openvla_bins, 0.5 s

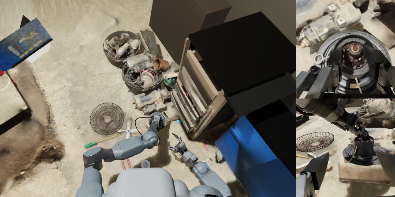R 147 273 1328, -64 -60 47, 76 -58 29, 71. L 75 150 1436, 20 -34 92, 97 22 -13, 31. Camera 1521, -2 -44 -90

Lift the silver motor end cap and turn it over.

96 192 139 102 146 58 235 116 152 73 83 149 110 180
